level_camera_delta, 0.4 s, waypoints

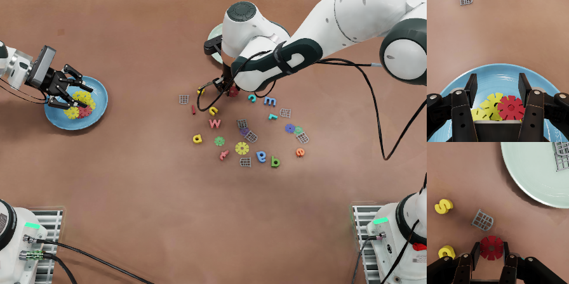R 66 1044 664, -1 100 2, 87 0 48, 39. L -386 1016 616, 80 58 -15, -20 3 -98, 53. Camera 1083, 0 91 42, 100 0 0

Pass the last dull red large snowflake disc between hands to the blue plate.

R375404450493548524461 L641430491493501484517
